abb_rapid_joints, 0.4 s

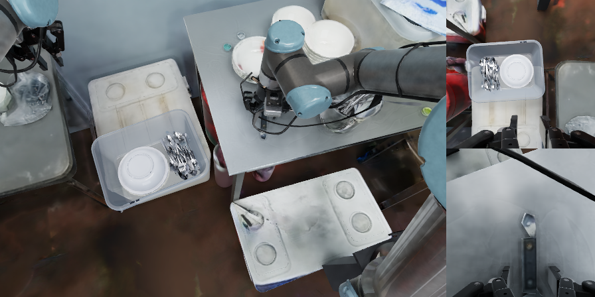R joints 91 -68 117 -139 -90 25, 512 -260 13, 0 0 -100, 41 91 0, 52. L joints 65 -61 68 -97 -90 -25, 686 223 237, 0 0 -100, 0 100 0, 30. Camera 148 -4 756, 37 -13 -92, -32 -95 0
T_ROB_R: MoveAbsJ [90.6,-68.4,117.3,-138.9,-90.1,24.9], vmax, fine, tool0;
T_ROB_R: g_MoveTo 52.1;
T_ROB_L: MoveAbsJ [64.7,-60.9,67.9,-97.2,-90.2,-25.0], vmax, fine, tool0;
T_ROB_L: g_MoveTo 30.4;

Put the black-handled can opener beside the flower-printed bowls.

T_ROB_R: MoveAbsJ [90.5,-67.7,117.5,-139.9,-90.1,24.9], vmax, fine, tool0;
T_ROB_L: g_MoveTo 30.2;
